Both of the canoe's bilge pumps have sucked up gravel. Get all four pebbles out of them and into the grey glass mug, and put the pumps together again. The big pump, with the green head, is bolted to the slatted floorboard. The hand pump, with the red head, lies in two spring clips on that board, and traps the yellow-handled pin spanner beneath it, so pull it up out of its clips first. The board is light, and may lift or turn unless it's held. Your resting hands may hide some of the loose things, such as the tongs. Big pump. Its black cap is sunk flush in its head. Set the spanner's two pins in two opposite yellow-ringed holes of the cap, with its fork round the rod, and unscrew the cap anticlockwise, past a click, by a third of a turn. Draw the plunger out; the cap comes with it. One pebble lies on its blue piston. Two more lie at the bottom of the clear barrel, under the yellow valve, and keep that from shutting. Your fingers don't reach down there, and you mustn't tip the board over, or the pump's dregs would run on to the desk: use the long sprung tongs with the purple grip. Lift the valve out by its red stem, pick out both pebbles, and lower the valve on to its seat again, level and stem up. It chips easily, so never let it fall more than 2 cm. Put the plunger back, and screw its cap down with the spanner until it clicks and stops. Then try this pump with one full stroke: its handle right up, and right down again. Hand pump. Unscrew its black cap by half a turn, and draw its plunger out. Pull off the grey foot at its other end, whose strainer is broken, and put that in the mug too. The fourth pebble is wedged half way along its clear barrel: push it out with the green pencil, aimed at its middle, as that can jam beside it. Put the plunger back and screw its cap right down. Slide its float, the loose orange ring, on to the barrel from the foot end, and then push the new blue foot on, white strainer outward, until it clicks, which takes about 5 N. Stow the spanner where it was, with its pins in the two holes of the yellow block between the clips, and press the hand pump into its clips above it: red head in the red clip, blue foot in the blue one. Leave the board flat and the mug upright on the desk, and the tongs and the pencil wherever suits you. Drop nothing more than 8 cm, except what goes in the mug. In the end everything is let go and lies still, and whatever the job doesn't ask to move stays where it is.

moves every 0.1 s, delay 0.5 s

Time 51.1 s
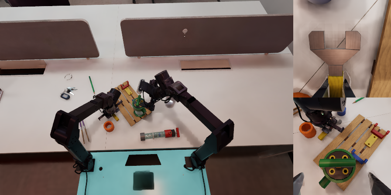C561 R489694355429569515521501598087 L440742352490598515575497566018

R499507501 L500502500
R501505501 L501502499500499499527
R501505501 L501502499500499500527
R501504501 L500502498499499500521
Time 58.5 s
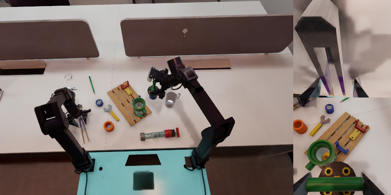C561 R503685365431571515523501597066 L396743333517591462592499540043

R530502509501498503490 L499503501
R521500506 L499503501
R514498503500497503490 L500503501
R511497503500497503490 L499503501
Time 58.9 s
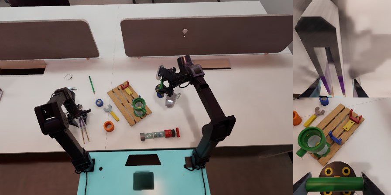C561 R513688370432572516524502597066 L396743333517591462592499540043

R512498503500498503490 L499503501
R511498502500498503490 L500503501
R507496501500498503490 L499503501
R504495500500498504490 L499503501
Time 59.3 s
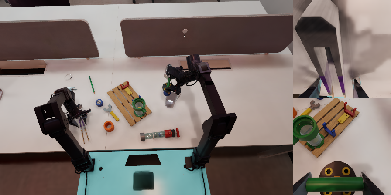C561 R524690374432572516524501597066 L396743333517591462592499540043

R503495499501498504490 L499503501
R503496499500498504490 L499503501
R504496500500498503490 L499503501
R504496500500498503490 L500503501
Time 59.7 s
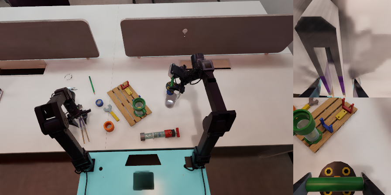C561 R529691377432572515523501597066 L396743333517591462592499540043

R501495499500499503490 L500503501
R498495498500499504490 L500502501
R496494497500499504490 L500502500
R496494497500499504490 L500502501
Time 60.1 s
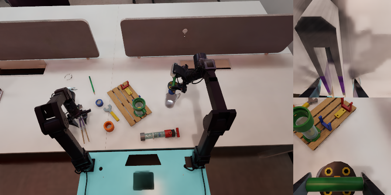C561 R532692378432572515522501597066 L396743333517591462592499540043

R496494497500499504490 L500503501
R496494498500499504490 L500503501
R496494498500499504490 L500503501
R496494497500498504490 L500502500
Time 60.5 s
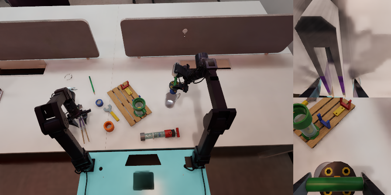C561 R533692378432572515523501597066 L396743333517591462592499540043

R496494497500498504490 L500502500
R496494497500499504490 L500502501
R496494498500499503490 L500503501
R496494498500499503490 L500503501
R497494498501499503490 L500503501
R497495498500499503490 L500502500
R497495498500499503490 L500502500
R496494494504499502490 L500502501500499500475
R495494491508500500490 L500503501500499500475
R496493490511500499490 L500503501500499500485
R496492492513500498490 L499502501
R496495490517500497490 L499502501
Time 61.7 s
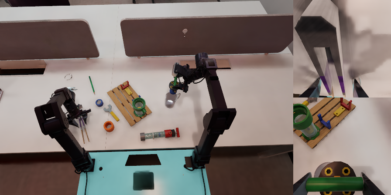C561 R533692378432572515522501598066 L396743333517591462592499540043

R495495487521500497490 L499503501
R495494489521500497490 L502488503502502501500
R496494493519500497490 L506474503504503501500
R496495494517500497490 L508462503505504501500
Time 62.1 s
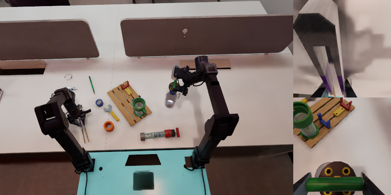C561 R533692375433571521522492597066 L396743332518591462592499540021

R496497491519499497490 L517462501508508501500
R495497490522499496490 L525467501511512501500
R497495495517499498490 L518479501508509500500
R497495496518500497490 L519481502509510500500
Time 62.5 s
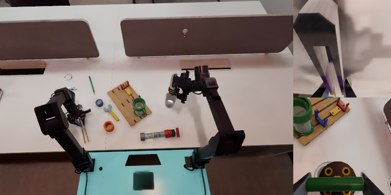C561 R531693369437568538521468592066 L396740334517592465592498539020

R497499493521500496490 L522477503512512501500
R497497495516500497490 L517480503510510501500
R498495498518500497490 L517482504510509501500
R497498495522500496490 L521479505512511501500
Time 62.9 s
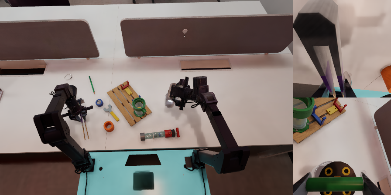C561 R530694365439562549519451585066 L403730336512596474596496529020

R497497496517499497490 L518481504510509501500
R498496498518500497490 L519481505511508500500
R498498496521500496490 L523478506513509500500
R498498496517500497490 L519480506511508500500
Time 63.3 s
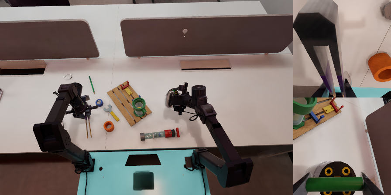C561 R530696361442554560517436575066 L410723337508599485599494516020

R498496498519500497490 L520480507512507499500
R498497497522500497490 L524477507514508498500
R499497498518500497490 L521479507513507498500
R500489502512501499490 L522479508513507497500
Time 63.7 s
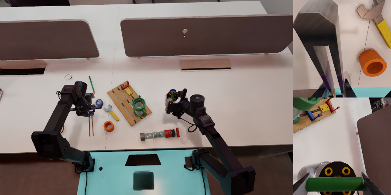C561 R529700358443544569514422561066 L417717339506600497600494502020

R500486504508501500490 L526477509514508496500
R500489503505500500490 L524478509514507496500
R500491502504500500490 L524478510514506495500
R500492502504500500490 L528476510515506494500
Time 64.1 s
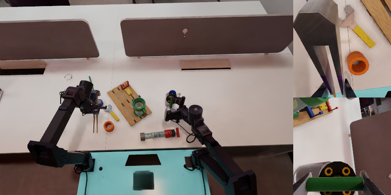C561 R528704355444533576510412546066 L426710341508599511599493489020

R500492502504500500490 L525478509513505495500
R498486498500502506490 L526476510514505494500
R495480494496504511490 L528475511516506494500
R496480495495504511490 L525476510515506494500
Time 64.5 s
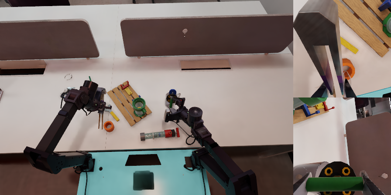C561 R528703355445529578509409541066 L435704344514596524597491478020

R496481495493504512490 L525475510515506494500
R496481493492505513490 L528473511516506494500
R496482494494504512490 L525475510514505494500
R496484493493504512490 L526474511515506493500
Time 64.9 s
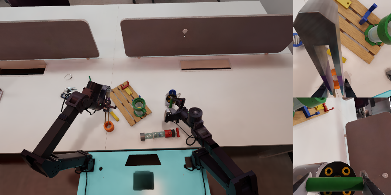C561 R527702354445529578513410542066 L445698346523590536594489468020

R495485492492504513490 L529471511517507493500
R496486493493504512490 L526473510515506493500
R495489492493504512490 L526473509515506493500
R494492490492504513490 L529472509516507493500
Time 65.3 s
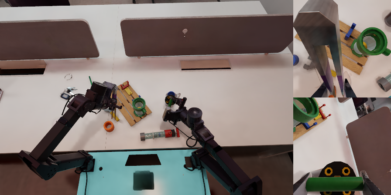C561 R525697351444530577526418551066 L455691349532582548590490457020

R495492492493504512490 L526474509515506493500
R495494492493504513490 L527475510516506493500
R493497490491504514490 L531475510517507492500
R494497491493503512490 L525477509515505493500
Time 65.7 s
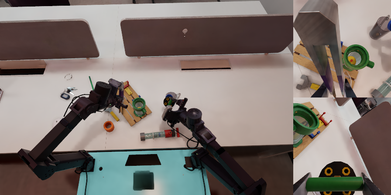C561 R523694347443532575538429559066 L465684352542571556585491448020

R493503490492503513490 L523493508514504492500
R492505487490504515490 L524509508514504491500
R494501492493503511490 L518505507511502493500
R494501492493504512490 L509489506508501494500
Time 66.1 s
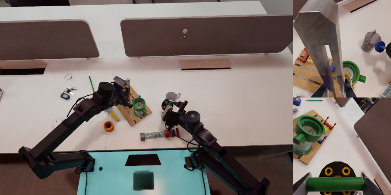C561 R521695342441533574549443565066 L475678355551559563580495440020

R492505489490504515490 L503482504505500495500
R490507486489504516490 L502487502504500497500
R492503490490505515490 L502488501503500497500
R494501493492505513490 L501488502503499497500
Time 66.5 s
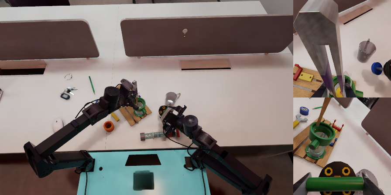C561 R518698337438535570558459571066 L484681357558548566575499434020

R497497498496504509490 L501488502503499497500
R497496499498503508490 L501488502503500497500
R497496498498503508490 L501488502503499497500
R496497497497503508490 L501488502503500497500
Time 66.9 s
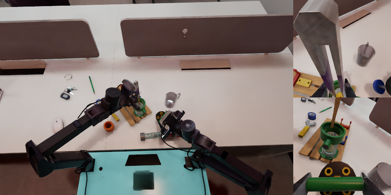C561 R515702331435536567564478573066 L485681357560544567575499434020

R497497498497503507490 L501488502503500497500
R497496499498503507490 L501488502503500497500
R497497498498503507490 L501488501503499498500
R497495499499503506490 L502488501503499497500
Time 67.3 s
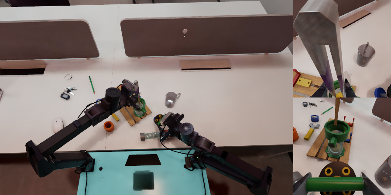C561 R513705328434536566568492572066 L485681357560544567575499434020

R498493502500502505490 L501488502503500497500
R500492504501502504490 L501488502503500497500
R499492503502501503490 L501488502503500497500
R499492502502500502490 L501488502503500497500
